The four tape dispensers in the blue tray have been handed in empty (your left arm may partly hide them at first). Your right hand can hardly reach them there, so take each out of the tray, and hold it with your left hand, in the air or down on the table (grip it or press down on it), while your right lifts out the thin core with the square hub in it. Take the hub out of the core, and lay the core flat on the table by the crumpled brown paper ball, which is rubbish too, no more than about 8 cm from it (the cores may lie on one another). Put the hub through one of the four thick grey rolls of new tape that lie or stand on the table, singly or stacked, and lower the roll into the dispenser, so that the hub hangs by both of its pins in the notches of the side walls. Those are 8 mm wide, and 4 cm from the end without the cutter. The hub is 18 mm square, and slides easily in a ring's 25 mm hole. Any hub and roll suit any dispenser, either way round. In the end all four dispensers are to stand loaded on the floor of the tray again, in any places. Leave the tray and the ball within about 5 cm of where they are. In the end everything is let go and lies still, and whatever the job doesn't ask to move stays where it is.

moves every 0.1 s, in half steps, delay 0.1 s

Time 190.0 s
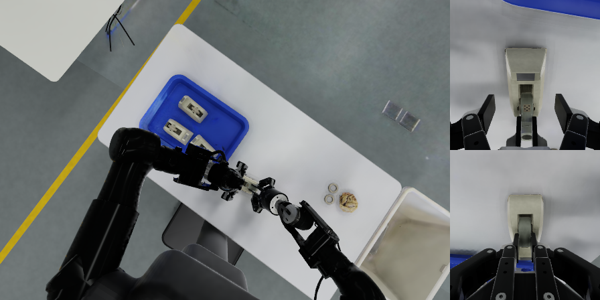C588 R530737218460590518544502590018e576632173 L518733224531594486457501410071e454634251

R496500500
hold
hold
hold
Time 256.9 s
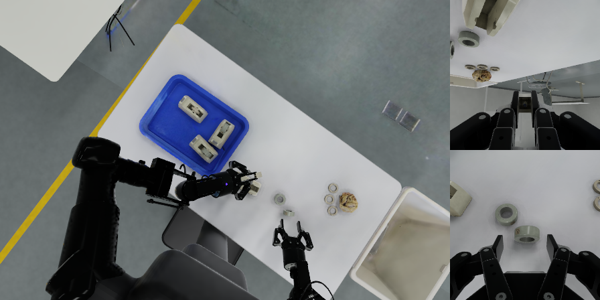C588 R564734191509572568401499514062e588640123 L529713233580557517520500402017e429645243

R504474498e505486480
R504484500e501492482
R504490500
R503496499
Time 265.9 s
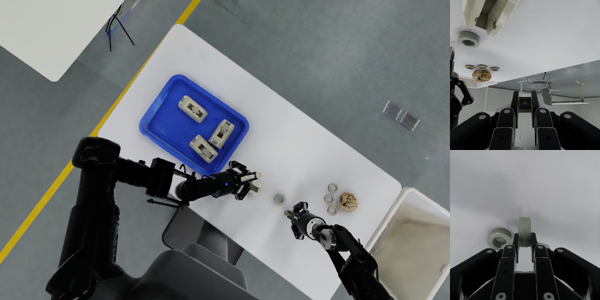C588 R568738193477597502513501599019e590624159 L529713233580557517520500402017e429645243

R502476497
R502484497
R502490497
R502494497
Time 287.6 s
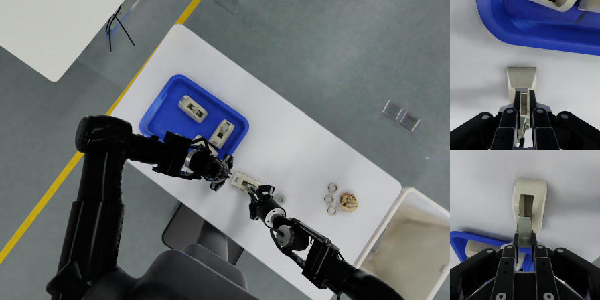C588 R529727217467588534544483588019e578620177 L506725232532594486456501410012e443624256

hold
hold
hold
hold
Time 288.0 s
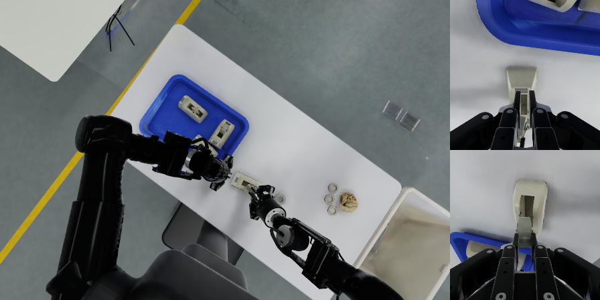C588 R529728217467588534544483588019e579621177 L506725232532594486456501410012e443624256

R499504502
R499508502
R499508502
R497510501
R496512500
R497512498
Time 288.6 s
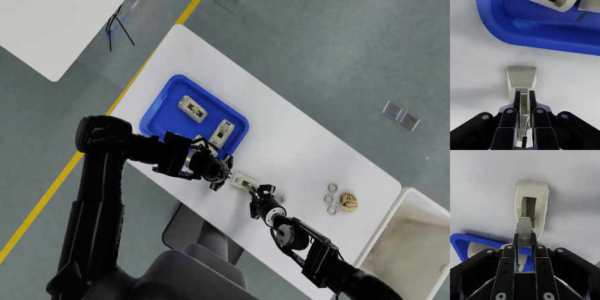C588 R530728217468588535545482588019e578621177 L506725232532594486456501410012e443624256

R495512497497498501490
R494512494495498501490e502516492
R492512493493498503490e502516492
R492508493493498503490
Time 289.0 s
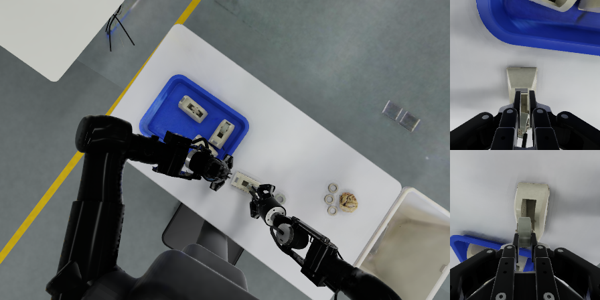C588 R529730217468588534545483588019e578623176 L506725232532594486456501410012e443624256

R498508496492498505490
R500506500490498506490
R500506500487498506490
R499504502486498508490
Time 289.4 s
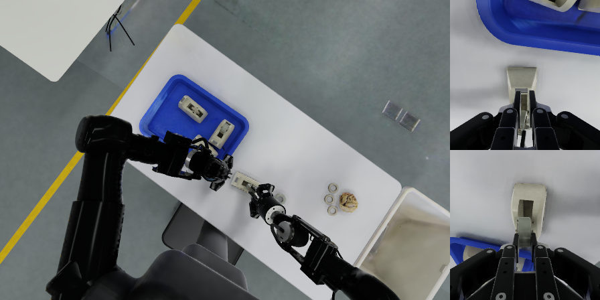C588 R529731217467589531545486588019e578624176 L506725232532594486456501410012e443624256

R498504503486500508490
R497502505486500508490e497506501
R496502507486500508490e496508500
R496500507485498510490
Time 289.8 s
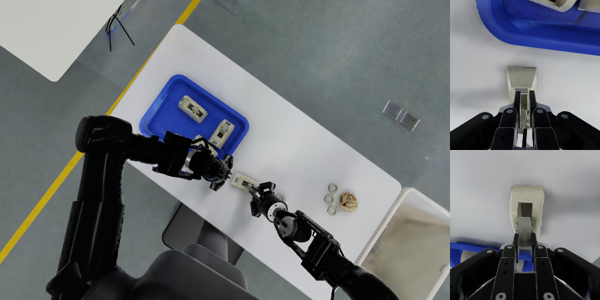C588 R530731217464590527545492589019e578624176 L506725232532594486456501410012e443624256

R498504503483498509490
R498504503483498509490
R497504501487498506490
R495500501492498505490
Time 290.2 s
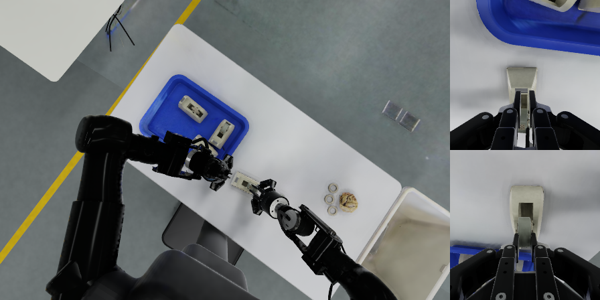C588 R530732218462590521545498589019e577625176 L506725232532594486456501410012e443624256

R495498501495500504490
R494498499
R494498499
R494498499
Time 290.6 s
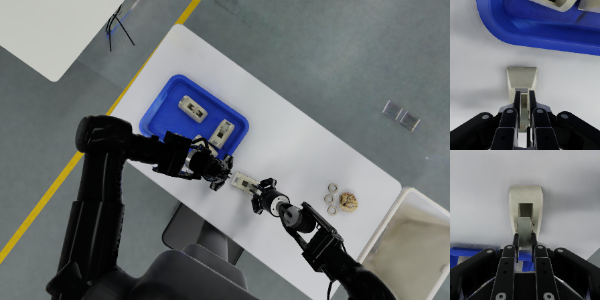C588 R530732218461590519545501589019e577625177 L506725232532594486456501410012e443624256

R496500500
hold
hold
hold
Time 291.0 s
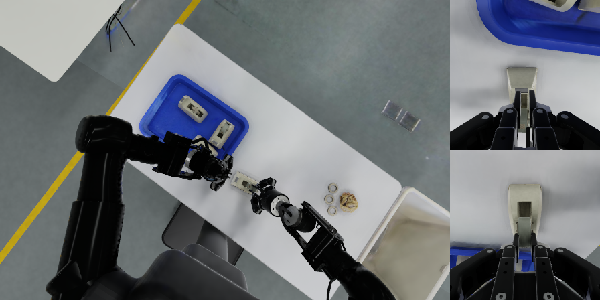C588 R529732218460590518545502589019e576625177 L506725232532594486456501410012e443624256

hold
hold
R503504499 L509506493500500500540
R503506499 L516512489500500500540
R502508501 L525518482500500500540
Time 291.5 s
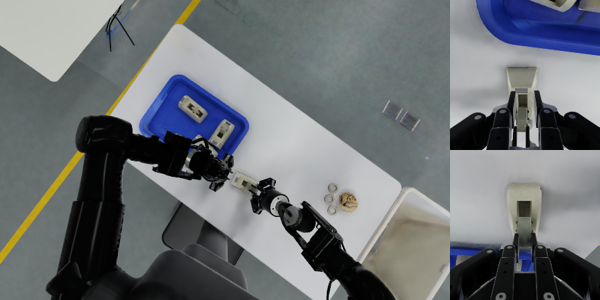C588 R529732218459590518545502589019e576625177 L507725232532594486456501410033e443625256

R503510502 L526520483500500500530
R504510500 L528522480500498500518
R503510499 L528522480500498500508
R503510499 L527520481
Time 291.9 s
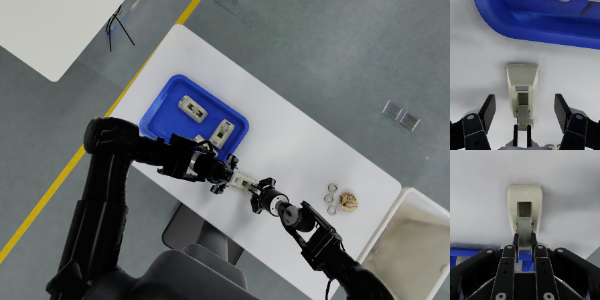C588 R529733218460590519545502589019e576626177 L510727230532594486456501410070e446627255

R503510499e501516491 L526520483
R503510499e502516489 L524518484
R501508498 L521516484
R504506500 L520514486
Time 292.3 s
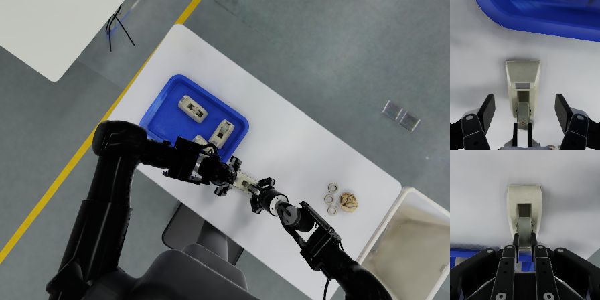C588 R529734218459589519545501589019e576627176 L512729228532594486456501410071e449629254

R504506500 L517514487
R504506500 L517512487
R504506500 L516512489
R504506500 L515510490
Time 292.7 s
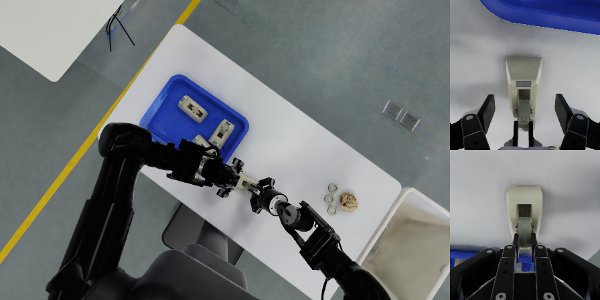C588 R529735218460590519545501589019e576628176 L515731226532594486456501410071e451631253

R503504499 L512510491
R503504499e503512490 L512510491
Re503512490 L510508492
L510508492
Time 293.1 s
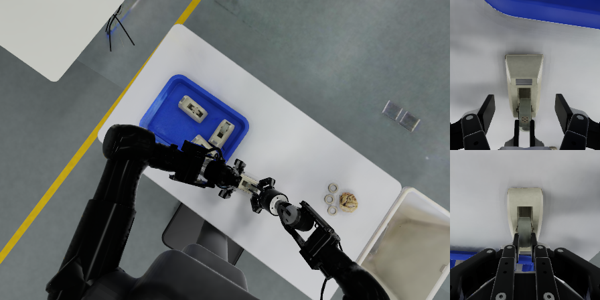C588 R529735218460590519545501589019e576629175 L516732226532594486456501410071e452632252

R503502499 L509508493
R503502499 L509506493
L508506495
R502502501 L508506495
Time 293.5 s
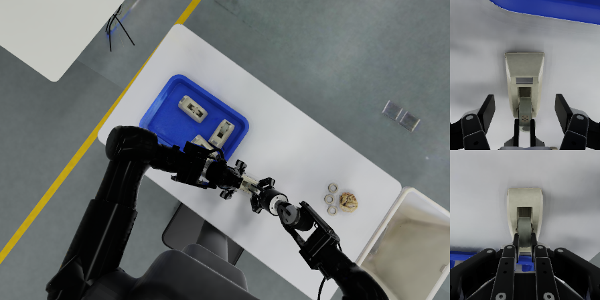C588 R529735218460590519545501589019e576630174 L517732225532594486456501410071e453633252

L506506494
R500504500 L505506496
R498506499 L503504495
R497506501 L502502497
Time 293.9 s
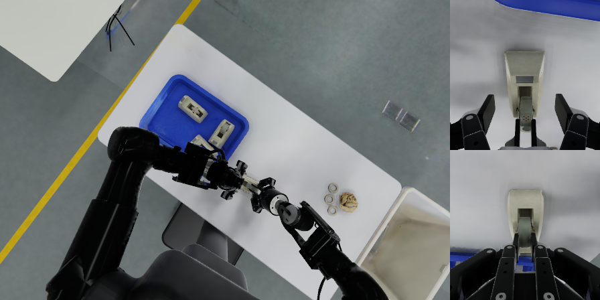C588 R530736218460590519545501589019e576630174 L518733225532594486456501410071e454633251

R496508500e498514492
R496508500e498516492
R496506500
R497504501
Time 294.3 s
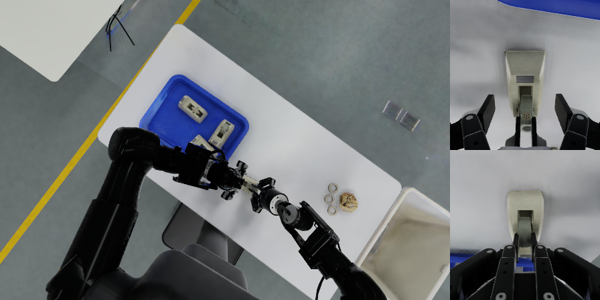C588 R530737218460590519545501589019e576631173 L518733224532594486456501410071e454633251

hold
hold
hold
hold
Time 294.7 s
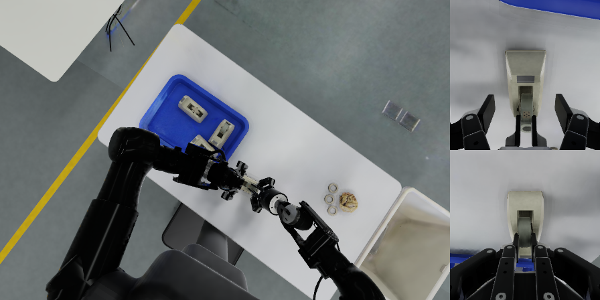C588 R530737218460590519545501589019e576632173 L518733224532594486457501410071e454634251

hold
R498500499500498500514
R498500499500498500512
R498500499500498500510
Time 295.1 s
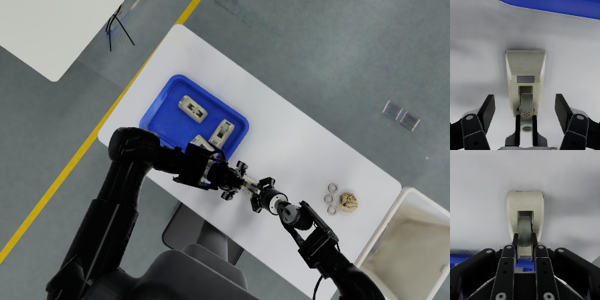C588 R530737218460590519545501589024e576633173 L518733224532594486457501410071e454634251

hold
hold
hold
hold
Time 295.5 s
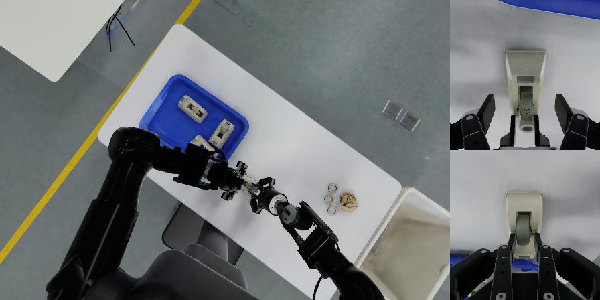C588 R530737218460590518544502590029e576633173 L518733224532594486457501410071e454634251

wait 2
R505490499
R509480496
R516474493
R522470490
R528470489
